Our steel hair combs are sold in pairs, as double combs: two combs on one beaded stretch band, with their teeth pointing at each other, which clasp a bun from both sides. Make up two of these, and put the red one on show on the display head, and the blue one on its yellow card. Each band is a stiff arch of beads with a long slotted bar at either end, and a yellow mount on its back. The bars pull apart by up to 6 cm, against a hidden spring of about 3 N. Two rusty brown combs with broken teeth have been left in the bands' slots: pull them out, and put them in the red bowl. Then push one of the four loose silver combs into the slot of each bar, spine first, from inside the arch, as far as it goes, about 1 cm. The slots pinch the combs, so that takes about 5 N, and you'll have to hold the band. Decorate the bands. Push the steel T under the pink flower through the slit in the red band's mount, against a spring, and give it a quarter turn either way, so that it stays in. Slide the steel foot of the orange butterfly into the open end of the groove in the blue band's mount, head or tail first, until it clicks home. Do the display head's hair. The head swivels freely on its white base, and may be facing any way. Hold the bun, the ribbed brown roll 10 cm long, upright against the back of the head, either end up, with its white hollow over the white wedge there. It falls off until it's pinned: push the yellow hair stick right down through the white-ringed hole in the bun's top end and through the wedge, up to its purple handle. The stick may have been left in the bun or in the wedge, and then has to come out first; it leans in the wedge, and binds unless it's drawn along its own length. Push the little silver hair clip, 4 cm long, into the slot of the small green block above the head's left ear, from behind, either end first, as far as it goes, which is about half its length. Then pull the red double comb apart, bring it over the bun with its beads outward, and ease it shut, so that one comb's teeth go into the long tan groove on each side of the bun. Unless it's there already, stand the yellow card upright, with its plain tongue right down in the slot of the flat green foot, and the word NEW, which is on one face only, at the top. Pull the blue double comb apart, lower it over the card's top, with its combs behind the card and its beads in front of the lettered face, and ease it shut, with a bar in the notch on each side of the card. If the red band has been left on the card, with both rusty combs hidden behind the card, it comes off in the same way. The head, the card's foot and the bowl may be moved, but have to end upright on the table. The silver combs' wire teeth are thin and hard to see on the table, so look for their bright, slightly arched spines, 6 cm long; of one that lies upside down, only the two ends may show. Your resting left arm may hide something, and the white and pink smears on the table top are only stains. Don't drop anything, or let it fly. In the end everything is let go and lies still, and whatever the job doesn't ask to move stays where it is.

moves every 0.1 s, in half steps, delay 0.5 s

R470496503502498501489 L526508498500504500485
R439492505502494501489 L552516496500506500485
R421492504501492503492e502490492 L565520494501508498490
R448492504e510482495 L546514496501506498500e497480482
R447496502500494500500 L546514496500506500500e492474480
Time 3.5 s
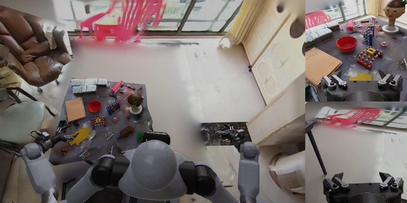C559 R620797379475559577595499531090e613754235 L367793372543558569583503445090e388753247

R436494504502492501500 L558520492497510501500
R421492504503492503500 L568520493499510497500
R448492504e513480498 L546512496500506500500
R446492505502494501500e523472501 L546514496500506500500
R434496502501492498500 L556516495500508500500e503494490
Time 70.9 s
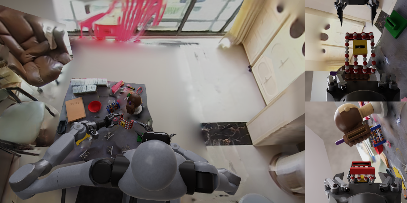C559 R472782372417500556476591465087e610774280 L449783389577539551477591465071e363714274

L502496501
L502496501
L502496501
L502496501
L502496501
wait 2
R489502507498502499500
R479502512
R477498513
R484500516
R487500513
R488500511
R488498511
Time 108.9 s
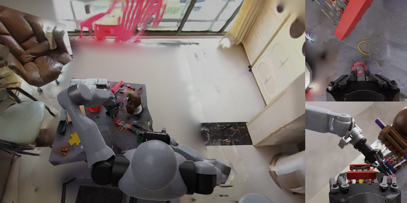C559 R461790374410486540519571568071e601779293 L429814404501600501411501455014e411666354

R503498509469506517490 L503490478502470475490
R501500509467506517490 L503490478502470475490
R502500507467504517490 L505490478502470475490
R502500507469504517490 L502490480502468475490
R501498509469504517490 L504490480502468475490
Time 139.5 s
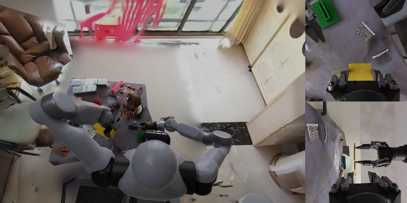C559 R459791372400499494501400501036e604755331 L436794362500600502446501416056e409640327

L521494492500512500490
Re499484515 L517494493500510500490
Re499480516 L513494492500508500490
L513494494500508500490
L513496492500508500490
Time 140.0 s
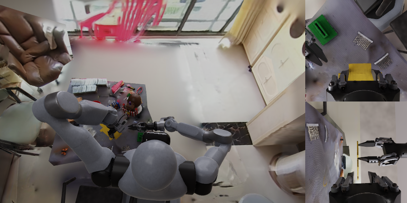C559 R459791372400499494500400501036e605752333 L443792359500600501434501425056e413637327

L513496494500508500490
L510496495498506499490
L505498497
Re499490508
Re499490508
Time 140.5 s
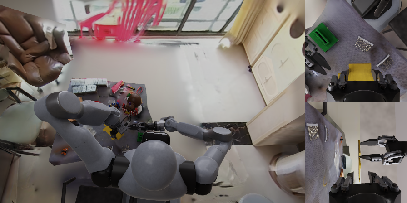C559 R459791372400500494500400501036e605750335 L447791358500600501429501430056e415636327

hold
hold
hold
hold
R475500498499500502500
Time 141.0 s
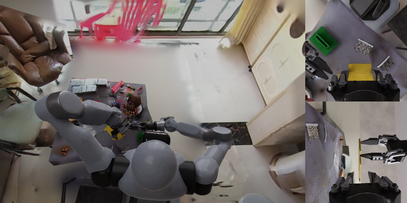C559 R459791372400499494501400501036e604750336 L448791357501600501427501432056e415636327

R455500496
R452500493
R465500499499500502500
R480502502
R484502499
R483502501
R482500498
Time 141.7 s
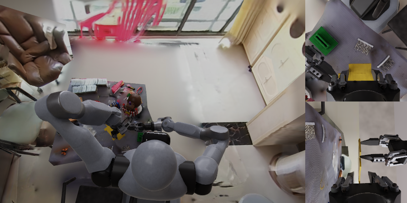C559 R452791371400498494502400501036e600751338 L448791357501600501427501432056e415636327

R485502499
R485502499
R490502499
R490502499
R489502501
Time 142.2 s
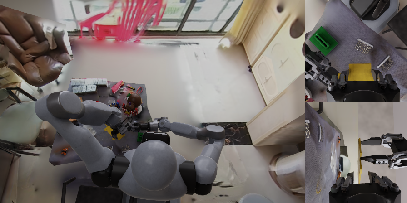C559 R447790371400497494503400501036e596753340 L448791357501600501427501432056e415636327

R492500499499500502464
R497502501499500502464
R500504500500500500476e498494506
R500498500500500500495e500492506
hold
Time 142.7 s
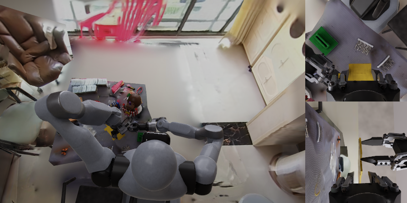C559 R444790371400498494502400501036e594753340 L448791357501600501427501432056e415636327

hold
hold
hold
hold
hold
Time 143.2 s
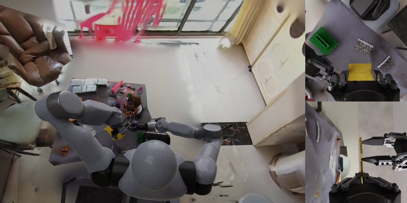C559 R444791371400497494503400501004e593753341 L448791357501600500427501432056e415636327

hold
L500500500500500500517
L500500500500500500517
L500500500500500500513
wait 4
L500474500
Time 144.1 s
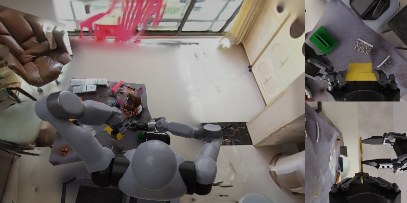C559 R443790371400497494503400501004e593753341 L448791357501600501427501432071e415636326

L500448500
R515498499484502492497 L501440511
R533496496469504486497 L499444516
R539490492468504483497 L492456537
R535488488467504485497 L486466554
R534486486467506485497 L484470560
R536490487468506483497 L484470562
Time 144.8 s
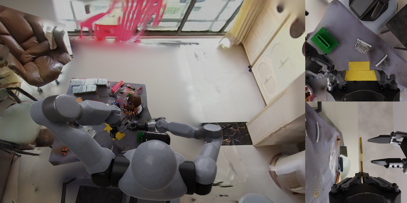C559 R445791371400499495500400507004e596752341 L448783357500600500427500432071e415633321

R536490487467506485497 L491484539
R535492488467508485497 L499496515
R538494487468510483497
R536492487469510486497
R536492487469510486497e533480475
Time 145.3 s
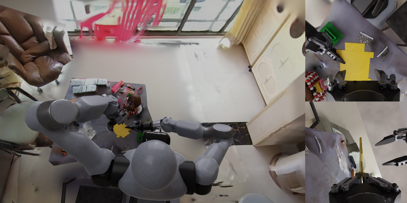C559 R455789371401514500487409538004e606744337 L444774368500600500427500432071e415631315

R538494487467510485497e530482474
R537488491467512485497
R537490491469512486497
R535488490469512486497
R537492491468514483497
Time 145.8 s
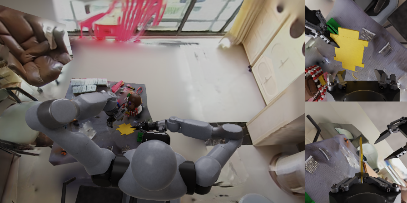C559 R464788369404527503481425563004e615736334 L444773370500600501427501432071e415631316

R537488491469514486497
R537488491471514486497e520486477
R536492493471516486497e518490477
R535490490471518486497
R537492489471520486497
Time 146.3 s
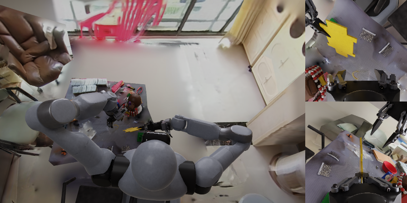C559 R476787368410543504483455588004e622729328 L444773370500600501427501432071e415631316

R534488492473520487497
R519494494486510491497
R516498495489508494497
R523504493484514492497
R518502497488512492497
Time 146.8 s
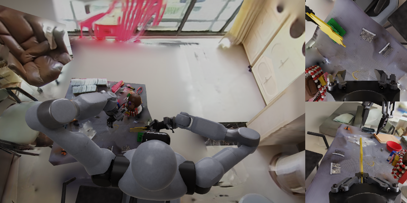C559 R486785366417556505495484598004e626725323 L444773370500600501427501432071e415631316

R506506496495504496497
R501510496
R501516496496500499497
R503520497
R501518496496502499497
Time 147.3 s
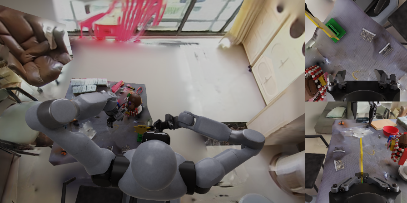C559 R492785365422563506506498600004e629723320 L444773370500600501427501432071e415631316

R502518494
R500512494e498488508
R499508496e498486508
R501504498
R499502497
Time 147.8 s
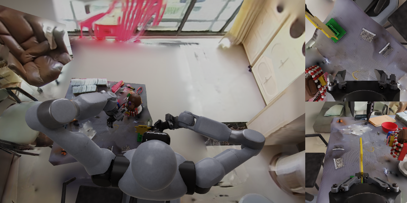C559 R493788366423563506508499600004e629722320 L444773370500600501427501432071e415631316

R499502497
R499502497
R499502497
R499500497
hold
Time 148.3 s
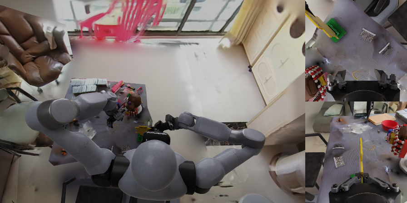C559 R493790365423564506508500600004e629721321 L444773370500600501427501432071e415631316

R496506494
R494514492
R496512492498498499497
R497512495
R500512500
R501510498
R500508500
R499506502e498490508
R500506500e498488508
R501504503
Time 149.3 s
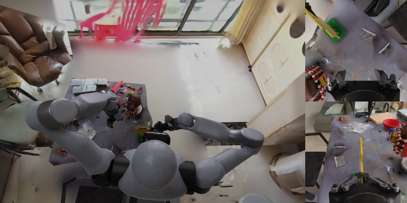C559 R492792365423564505507500600004e628722322 L444773370500600501427501432071e415631316

R499502504
R499506502
R501508498
R501508498
R501506498
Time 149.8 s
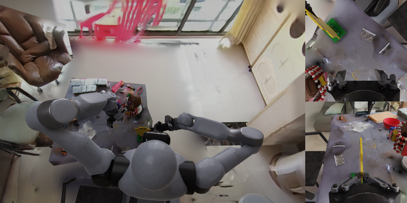C559 R492793365423564505507501600004e628721323 L444773370500600501427501432071e415631316

hold
hold
hold
R500512500 L485508520501484498460
R501520498 L472516541500468494460
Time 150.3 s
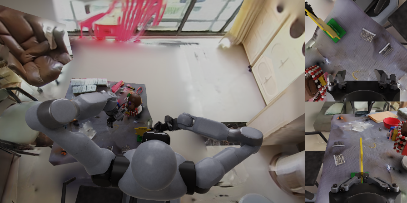C559 R492794365423564505507501600004e627721323 L444773370500600501427501432071e415631316

R501522498 L462520553500462494471
R500520500 L462520553500460494490
R500518500 L464522553500460494500
R501514498 L464522553500462494500
R501508498500500500526 L464522553500462494500
R501504498500500500526 L464524553500460494500
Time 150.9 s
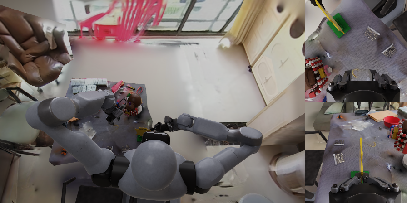C559 R492797365423564505507501600004e627722323 L440776376504600501441503420033e412634320

R503474499501500498520 L470522547501466496500
R507442498501500498506 L474518540501472498500
R506424502 L480516536499474496500
R508426501 L480516536499474496500
R509426499 L480516536499474496500
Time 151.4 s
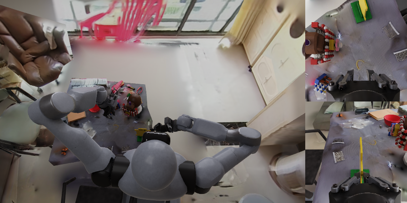C559 R492799365423564505507501600024e627722323 L433781390511599503473506404032e408640327

R508426501 L480516536499476496500
R496432505510498503500 L477520543499470496500
R487436508517494506500 L477524551499464496500
R471458512525490508500 L476526555500462494500
R458476518533488509500 L475528557502462494500
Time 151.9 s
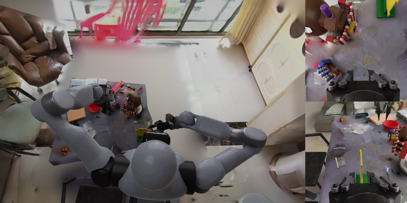C559 R494783365424564505507501600029e629717321 L428786399514599506498506400032e405647333

R451488514535488509500 L475528557502462494500
R453490510534486511500 L478528554500462494500
R458492507530488510500 L479526550500466494500
R463494509525490506500 L484522543499472496500
R470496507520492504500 L488518536499478497500
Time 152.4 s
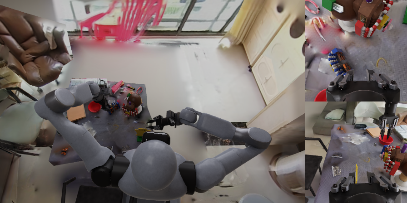C559 R489770369420559512502482598029e630714321 L422792411517598511530505405032e402655339

R484500505510496503500e494516506 L493510523501488498500
R489502503508498502500e495518503 L492508518501490498500
R486498504511496504500 L494508519501488498500
R484496503511496504500 L494508517501488498500
R488498504508498502500 L496508513501490498500
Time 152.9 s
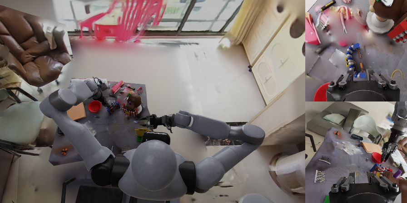C559 R478767372414548518494456590029e626717326 L419798423518597515556502417032e400663345

R489500503506496502500 L494508513500492500500
R491500503508496502500 L494506513500492500500
R492502504508498502500 L496506513500492500500
R491502501506498502500 L496506511498492499500
R494502500 L498502506
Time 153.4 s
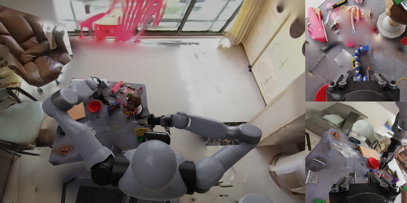C559 R475767373413544520493449586029e625720327 L417800427519597518564502423032e400666347

hold
hold
hold
hold
hold
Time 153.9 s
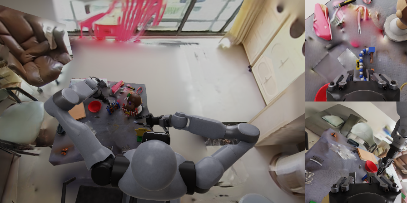C559 R473766373411541520492444582029e623721329 L416801430518597518569501427032e400669349

hold
R481498506515496505500 L498522499502502501500
R460494512531490508500 L495546496502504501500
R453498510533488509540 L499562496
R458498512531488508540 L503558503
R475502506517492506540 L504536506
R476502509517494506527e484524510 L503526505
R472500510523494506516e481528513 L503522505
R472498508519494506506 L505522504
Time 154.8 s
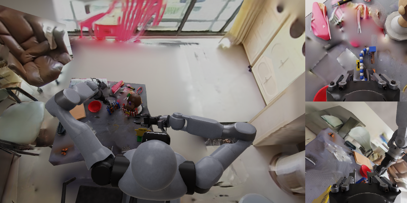C559 R466765376408533522491429570040e620724332 L416808429518597518567501426032e400672351

R485498506511496504500 L501512503
R489502507510498503500 L499506502500500500476
R486502504511496504500 L499502502500500500476
R484502503510496503500 L500502500500500500485
R487502506510498503500 L501502498500500500489
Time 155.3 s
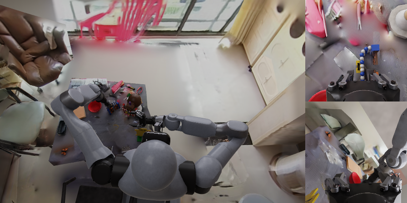C559 R458765377405523520491416554086e615729336 L418816430518597518567501426032e402677354

R488502504510496503500 L501502498500500500489
R487502502508496501500 L501502498500500500489
R490500505508498501500
R495500503
hold
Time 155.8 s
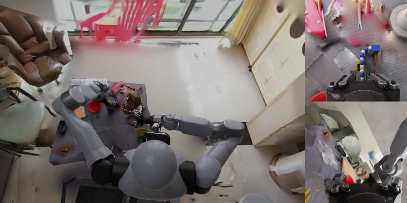C559 R455764379404518520492411545086e612731339 L418816431518597518567501426020e402678355

hold
hold
hold
R484500503511496504500 L499472496
R468500506525492508500 L500442494500504500490
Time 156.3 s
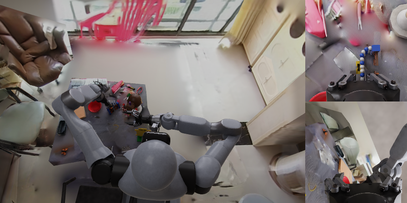C559 R453765379403517519492409540086e610732340 L418816431518597518567501426020e402677355

R473506506521494507500 L498438499
R474508508522494505500 L498444487502512501490
R465504510527490507500 L499444466499522502490
R470504509520492504500 L499452472502518501490
R473508512520494504500e472524510 L501452471502520501490
R469504511527492509500e465528512 L500448456502526501490
R471502512521494507500 L500452466504522501490
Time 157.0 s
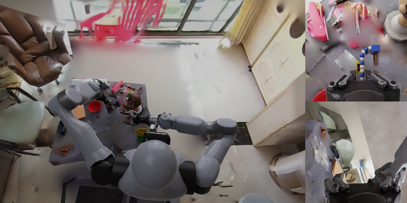C559 R447764380402508515495403523086e605735343 L418806428519597517564501423020e401670350

R488502511508498501500 L499454464502522501490
R499502504 L500448456502528501490
L499454466502522501490
L501454465502522501490
L500448456504526501490
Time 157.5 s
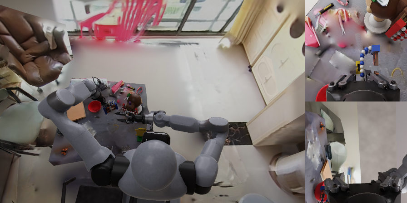C559 R439765381400500508500400501086e598739347 L419794420521597515546504412020e398660341

L499454464504522501490
L499454464502522501490
L500452462502524501490
L500454468502522501490
L498474480502512501490
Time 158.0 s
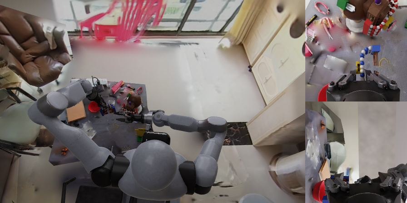C559 R438765381400500508500400501086e596740348 L419782409523597511524506403020e396653331

L497480484502510501490
L497478482502512501490
L499476485502510501490
L498480487502508501490
L497484489500506500490
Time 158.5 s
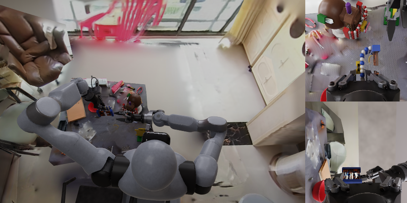C559 R438765381400500508500400501086e596740348 L420772401525596508506507400020e395647321

L497486491500506500490
L496488492502506501490
L496488492502506501490
L497488491500506500490
L497490495
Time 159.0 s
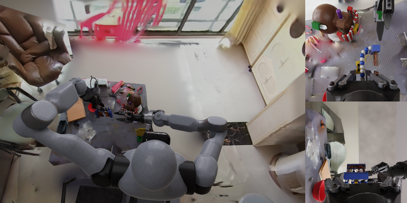C559 R438765382400500508500400501086e596740348 L420768396526596507498508400020e395645317

L496496499
L496498499
L496498499
L497498501
L497498501
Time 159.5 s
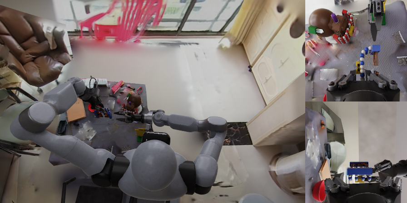C559 R438765382400500508500400501086e596740348 L420765395526596506493508401020e395644314

L496498501
L496498501
L497498501
L497498501
L496498501
L496498501
L497498501
L497498501
R485500501 L496498501
R474500502 L496498501
R471500499 L497498501
R477500501 L497498501
R480500502 L496498501
R481500500 L496498501
R483500501 L497498501
R483500501 L497498501
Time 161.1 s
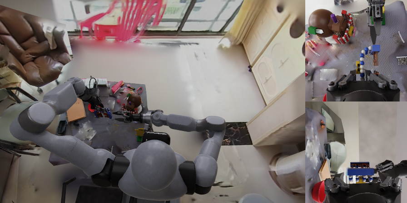C559 R435765382400500508500400501086e593740349 L420765394526596506493508401020e394644314

R487500500 L496498501
R489500501 L496498501
R492500499498500499468 L497498501
R494498498498500499468 L497498501
R496496499500500500477 L496498501
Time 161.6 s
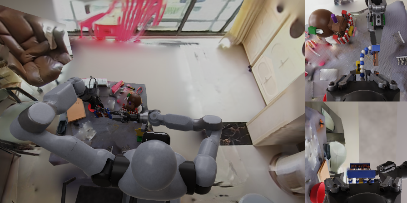C559 R431766382400500508500400501086e590741350 L420765394526596506493508401020e394644314

R496498499500500500484e499510496
R498498499500500500484e499510496
R499498497501500503484
hold
hold
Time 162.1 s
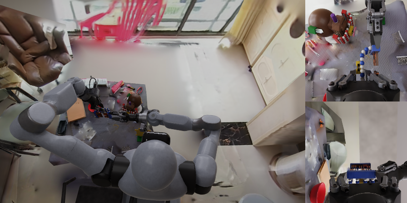C559 R430766382400501508499400502071e589741351 L420765394526596506493508401020e394644314

hold
hold
hold
L499500502502500501514
L499500502502500501510
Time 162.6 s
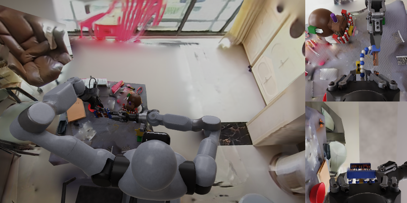C559 R430766382400501508499400501071e589742350 L420765394526596506493508401020e394644314

L500500500500500500507
hold
hold
hold
L492476498
L484448497
